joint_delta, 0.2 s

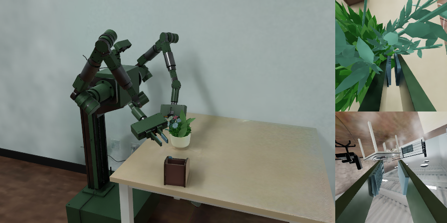R joints 50 78 -73 -122 46 72 -18, 513 -552 250, 78 -55 -29, 61 77 20, 25. L joints 142 -110 -115 -94 -51 -20 -68, 389 -90 97, 7 -50 -87, -99 6 -11, 6. Camera 946 -1674 827, -32 88 -34, 94 34 0

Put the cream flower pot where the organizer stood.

R500500500500500500500499 L510507488490492531515494
